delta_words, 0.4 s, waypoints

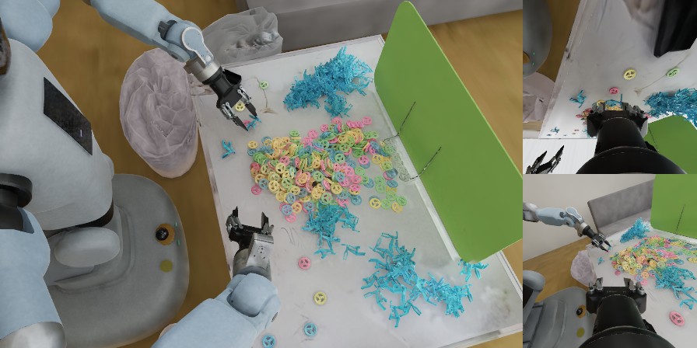R -29 896 366, -4 58 82, 96 25 -13, 63. L -31 971 681, 58 73 -36, 62 -11 77, 48. Camera 1005, 0 89 46, 100 0 0

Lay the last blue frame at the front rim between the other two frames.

R right 0 open 1 L left 12 up 66 near 63 tipnear 21 ccw 12 tipleft 2 close 12
